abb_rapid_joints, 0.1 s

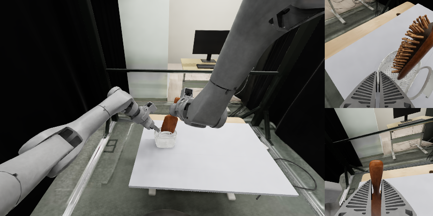R joints 80 9 -158 -124 -157 54 1, 649 -43 253, 82 12 -56, -2 -97 -23, 25. L joints 4 25 43 -75 -17 63 -40, 653 56 79, 30 -44 -85, -74 -67 9, 7. Base. Camera 50 26 685, 82 0 -58, 0 -100 0
T_ROB_R: MoveAbsJ [79.7,9.4,-157.7,-124.1,-157.2,54.0,1.1], vmax, fine, tool0;
T_ROB_R: g_MoveTo 25.4;
T_ROB_L: MoveAbsJ [3.8,24.8,43.3,-74.5,-17.1,63.1,-39.9], vmax, fine, tool0;
T_ROB_L: g_MoveTo 6.7;
Set_base [0.0,0.0,0.0];

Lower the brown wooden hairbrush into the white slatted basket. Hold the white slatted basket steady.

T_ROB_R: MoveAbsJ [74.8,11.1,-157.4,-122.0,-156.7,57.0,1.2], vmax, fine, tool0;
T_ROB_R: g_MoveTo 0.0;
T_ROB_L: g_MoveTo 0.0;
